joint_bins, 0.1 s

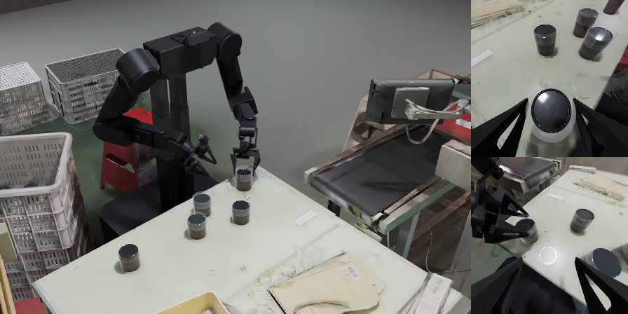R joints 34 7 19 -126 5 10 37, 216 -59 120, 72 40 -57, 49 -87 0, 85. L joints -11 -22 -25 112 16 -20 -43, 283 61 77, 48 -59 -65, -77 -63 -1, 71. Camera 1447 -1054 1251, -61 56 -56, 68 74 0

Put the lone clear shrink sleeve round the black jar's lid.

128 128 128 128 128 128 128 219 128 128 128 126 127 128 129 166
